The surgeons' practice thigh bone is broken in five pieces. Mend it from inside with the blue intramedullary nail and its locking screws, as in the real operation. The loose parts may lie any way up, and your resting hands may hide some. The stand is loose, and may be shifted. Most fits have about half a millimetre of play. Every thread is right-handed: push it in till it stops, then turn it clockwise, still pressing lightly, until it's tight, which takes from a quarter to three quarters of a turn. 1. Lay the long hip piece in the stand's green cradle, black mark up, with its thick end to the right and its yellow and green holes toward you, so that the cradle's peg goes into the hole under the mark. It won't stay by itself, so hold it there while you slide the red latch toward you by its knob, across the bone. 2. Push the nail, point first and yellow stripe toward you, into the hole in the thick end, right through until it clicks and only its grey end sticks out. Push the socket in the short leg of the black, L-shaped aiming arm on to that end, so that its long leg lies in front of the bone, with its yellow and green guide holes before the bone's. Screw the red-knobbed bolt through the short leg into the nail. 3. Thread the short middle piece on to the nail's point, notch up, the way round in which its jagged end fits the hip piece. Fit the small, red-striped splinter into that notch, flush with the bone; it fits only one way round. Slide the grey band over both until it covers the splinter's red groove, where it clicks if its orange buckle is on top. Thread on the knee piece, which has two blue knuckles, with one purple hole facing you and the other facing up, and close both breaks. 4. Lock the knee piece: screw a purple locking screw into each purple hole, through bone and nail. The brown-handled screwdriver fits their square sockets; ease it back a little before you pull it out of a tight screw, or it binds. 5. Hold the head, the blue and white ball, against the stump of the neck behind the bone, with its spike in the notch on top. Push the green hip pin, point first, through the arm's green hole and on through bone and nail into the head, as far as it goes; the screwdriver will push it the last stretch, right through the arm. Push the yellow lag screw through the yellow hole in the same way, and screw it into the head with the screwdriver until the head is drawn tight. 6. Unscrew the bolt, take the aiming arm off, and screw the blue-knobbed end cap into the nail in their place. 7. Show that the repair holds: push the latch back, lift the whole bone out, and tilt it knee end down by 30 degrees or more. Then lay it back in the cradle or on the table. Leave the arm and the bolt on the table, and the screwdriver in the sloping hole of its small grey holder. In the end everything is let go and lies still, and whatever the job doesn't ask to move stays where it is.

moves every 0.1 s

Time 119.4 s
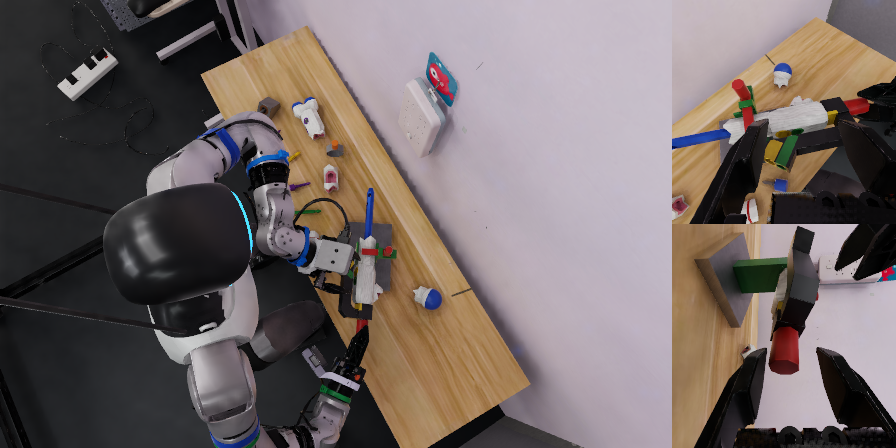C575 R515741265539506592506400504044e469705214 L508726287574564478470501404060e466692342

R495502502
R495502503
R496502502
R497501501
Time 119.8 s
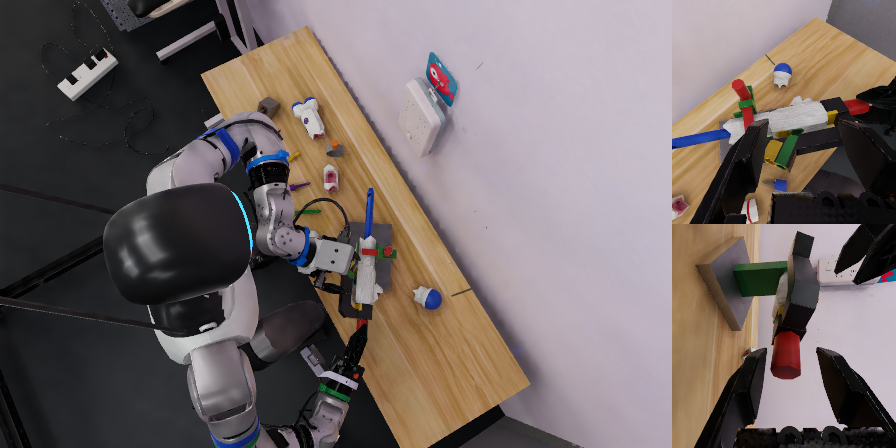C575 R514741265538505592507400503044e469705214 L508726287574564478470501404060e466692342

hold
hold
hold
hold
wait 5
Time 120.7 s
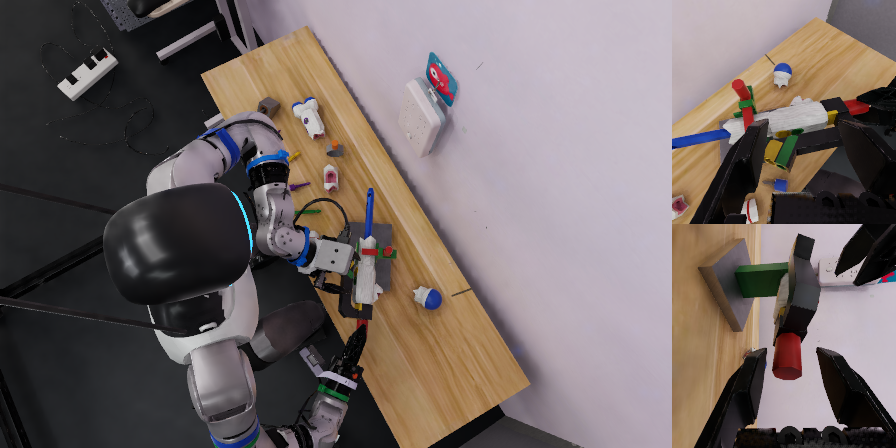C575 R514741265538506592507400503044e469705214 L508726287574564478470501404060e466692342

R500500500500500500460
R500500500500500500460
R500500500500500500471
R501499500500500499479
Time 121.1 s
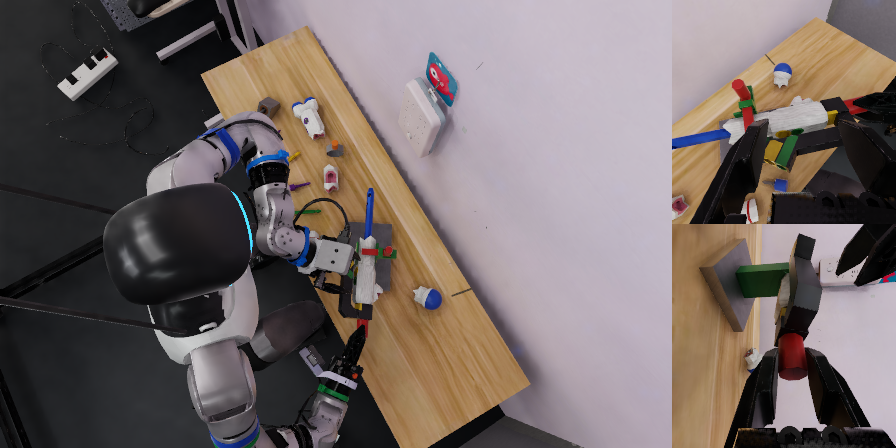C575 R514742265538506592508400503022e469705214 L508726287574564478470501404060e466692342

R501499500500500499479
R501499500500500500479
R500499501502500516490
R499498502504500532490
R498497502505500543490
R499497502506501545490
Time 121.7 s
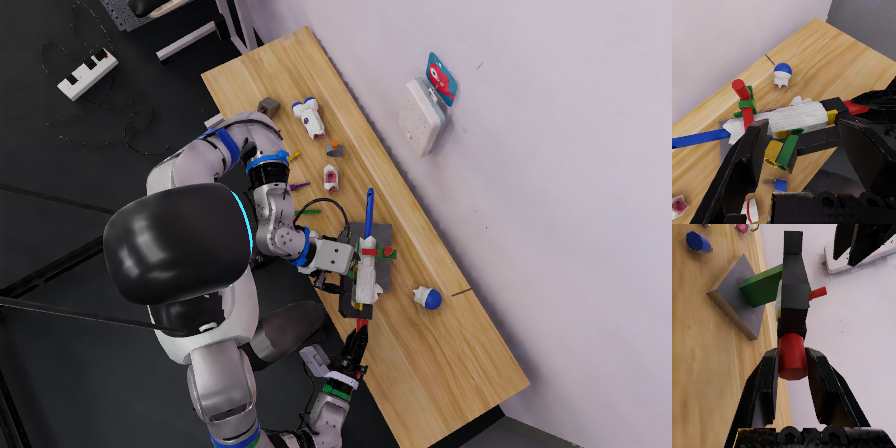C575 R514742265536516592542409500022e470704213 L508726287574564478470501404060e466692342

R499496502506501546490
R499498502506500546490
R498499502506500547490
R497500501506500547490
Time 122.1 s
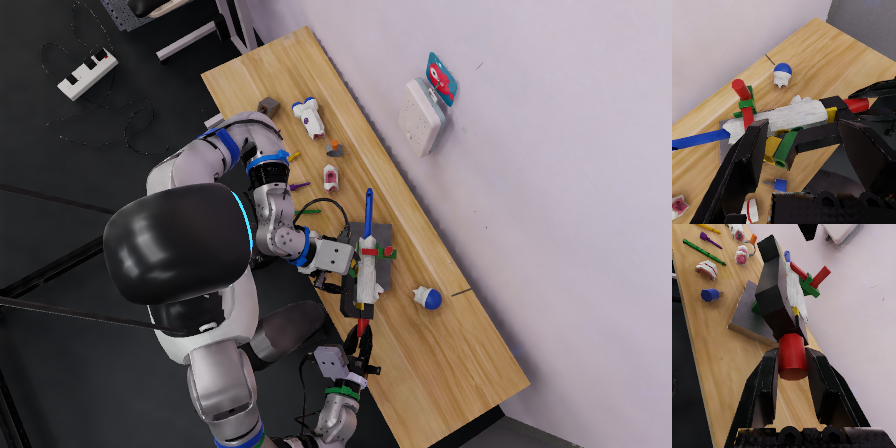C575 R514742266525528593583445495023e473702211 L508726287574564478470501404060e466692342

R497499502506501548490
R498499501505502548490
R497499502506501548490
R498499501506501548490
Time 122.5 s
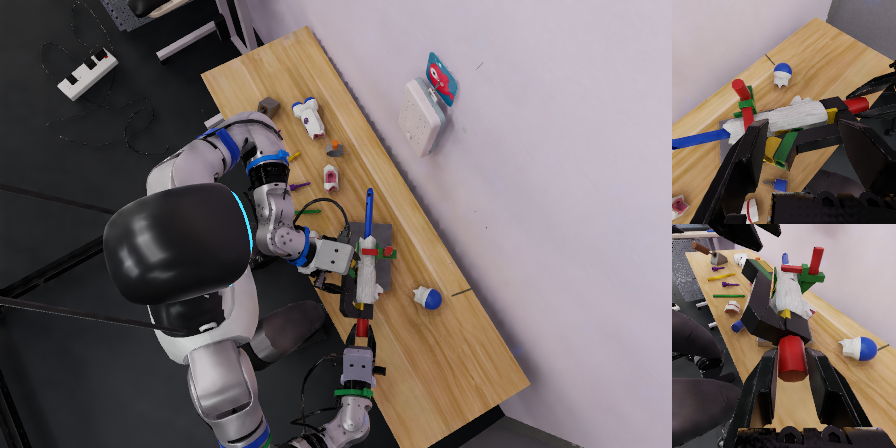C575 R514742266509532594600497491023e477699210 L508726287574564478470501404060e466692342

R498499501506501548490
R498500501505501549479
R498500501505501549479
R498500500505502550479
